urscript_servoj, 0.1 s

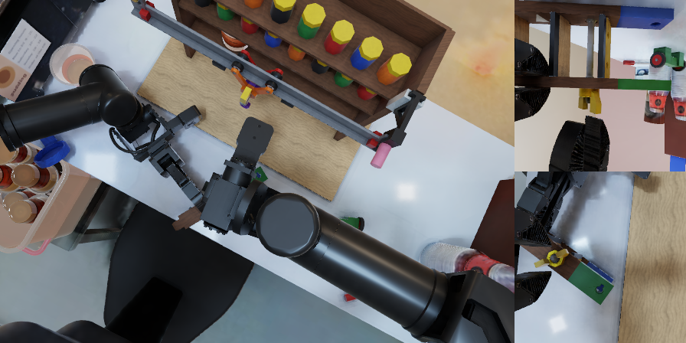R joints -94 -37 107 -123 -167 6 -75, 313 -46 143, 2 0 -100, 9 -100 0, 29. L joints -41 33 -66 -70 82 64 -62, 268 -10 86, -38 -93 1, 1 1 100, 12. Camera 303 -47 840, 12 -4 -99, 47 -88 9
servoj([-1.6476, -0.6435, 1.8705, -2.1533, -2.9095, 0.1098, -1.3060]) # right
rq_move(185) # right
servoj([-0.7132, 0.5754, -1.1476, -1.2227, 1.4268, 1.1256, -1.0825]) # left
rq_move(225) # left

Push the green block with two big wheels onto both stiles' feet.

servoj([-1.6749, -0.6857, 1.8501, -2.1914, -2.9611, 0.0967, -1.3400]) # right
rq_move(183) # right
rq_move(255) # left
